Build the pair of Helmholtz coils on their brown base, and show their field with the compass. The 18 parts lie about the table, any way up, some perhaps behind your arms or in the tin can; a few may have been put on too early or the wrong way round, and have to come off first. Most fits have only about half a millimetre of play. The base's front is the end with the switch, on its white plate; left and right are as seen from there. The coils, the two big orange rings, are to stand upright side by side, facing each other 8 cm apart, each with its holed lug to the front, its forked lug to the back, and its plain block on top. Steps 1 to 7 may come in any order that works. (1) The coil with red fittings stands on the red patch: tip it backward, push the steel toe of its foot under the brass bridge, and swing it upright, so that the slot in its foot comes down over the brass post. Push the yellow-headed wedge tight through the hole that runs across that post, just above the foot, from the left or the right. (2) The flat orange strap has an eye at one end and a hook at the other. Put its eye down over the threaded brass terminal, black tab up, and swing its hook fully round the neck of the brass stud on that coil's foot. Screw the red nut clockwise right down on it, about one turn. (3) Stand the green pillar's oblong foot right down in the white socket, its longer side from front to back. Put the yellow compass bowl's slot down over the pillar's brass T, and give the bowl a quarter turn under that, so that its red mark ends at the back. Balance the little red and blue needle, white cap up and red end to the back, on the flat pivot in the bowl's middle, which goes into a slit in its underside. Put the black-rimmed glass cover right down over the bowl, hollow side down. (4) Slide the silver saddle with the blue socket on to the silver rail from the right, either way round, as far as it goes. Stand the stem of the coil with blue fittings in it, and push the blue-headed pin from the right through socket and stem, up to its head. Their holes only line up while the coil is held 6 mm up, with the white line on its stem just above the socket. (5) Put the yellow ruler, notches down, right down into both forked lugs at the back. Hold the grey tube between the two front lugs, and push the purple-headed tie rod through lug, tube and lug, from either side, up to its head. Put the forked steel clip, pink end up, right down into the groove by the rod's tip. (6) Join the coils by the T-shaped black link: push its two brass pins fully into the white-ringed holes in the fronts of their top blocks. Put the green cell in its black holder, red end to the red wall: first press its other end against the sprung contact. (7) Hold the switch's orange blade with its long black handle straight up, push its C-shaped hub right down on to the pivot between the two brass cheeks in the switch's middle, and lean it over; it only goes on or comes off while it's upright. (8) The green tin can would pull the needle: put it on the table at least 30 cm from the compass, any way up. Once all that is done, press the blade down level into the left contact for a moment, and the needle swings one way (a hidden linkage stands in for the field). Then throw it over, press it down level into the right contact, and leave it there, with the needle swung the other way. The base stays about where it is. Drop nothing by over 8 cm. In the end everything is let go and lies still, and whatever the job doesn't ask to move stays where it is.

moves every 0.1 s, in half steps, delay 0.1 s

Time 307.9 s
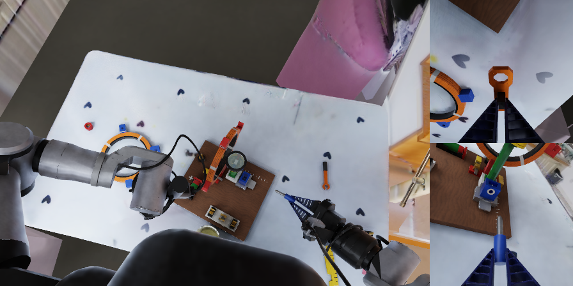C569 R558710289437544564542450576015e609616215 L451713288479598502517506402009e409620289

L505480519505462495491
L505480519505462497491
L505480521505462497491
L507482521505460495491
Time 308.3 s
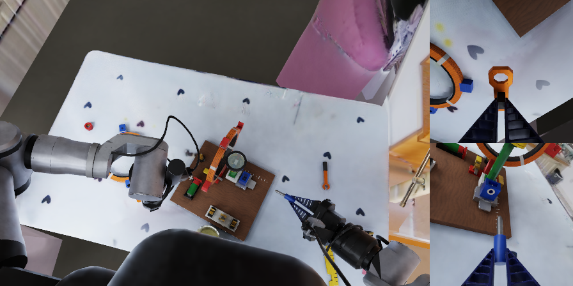C569 R558710289437544564542450576015e609616215 L452709292482598500544509410009e407618289

L507484521505460495491
L509484519505462495491
L509484519503462495491
L511486520503462495491
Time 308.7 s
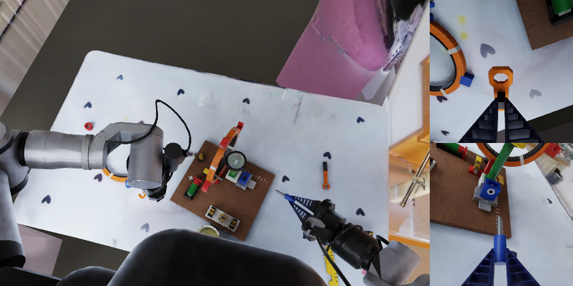C569 R558710289437544564542450576015e609616215 L454706295485599499567509426010e406617289

L511488522503462495491
L515490519503460495491
L515490519503460495491
L516492517503462495491
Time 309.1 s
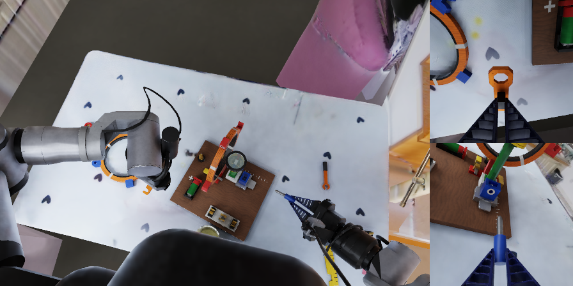C569 R558710289437544564542450576015e609616215 L456703299489599497585508448010e406616289

L517492519503462495491
L521494518501462496491
L521496518501462496491
L523498517501462494491
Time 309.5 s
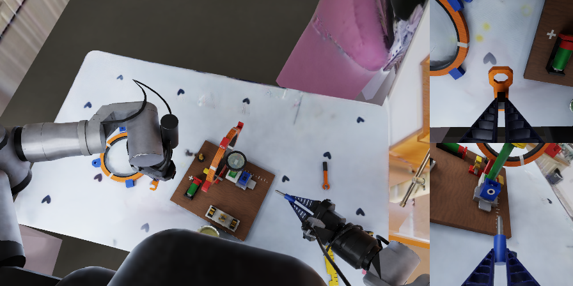C569 R558710289437544564542450576015e609616215 L460702302493600496596506474010e406617289

L523498517501460494491
L523498517499460496491
L525500517499462496491
L527502518501462494491
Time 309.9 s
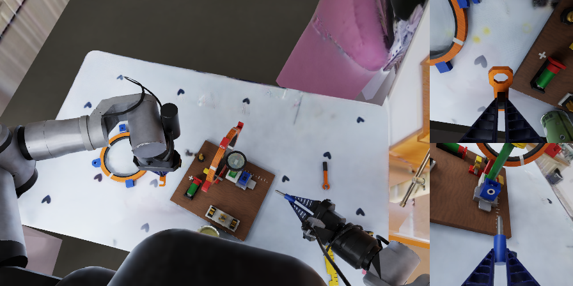C569 R558710289437544564542450576015e609616215 L465702306497600495600503502010e408618289

L527502518501462494491
L526504516499462494491
L529504518497462495491
L531506517497462495491
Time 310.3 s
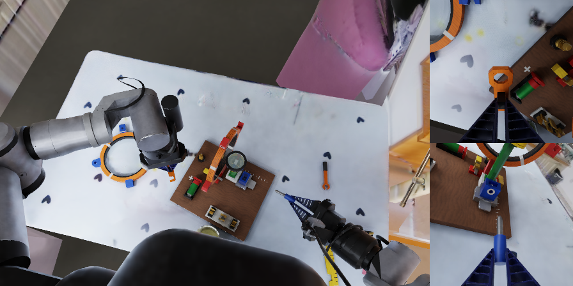C569 R558710289437544564542450576015e609616215 L470703309502600494595499530010e410620289

L531508517499460494491
L531508517499460494491
L531510519497462495491
L533510519497462495491
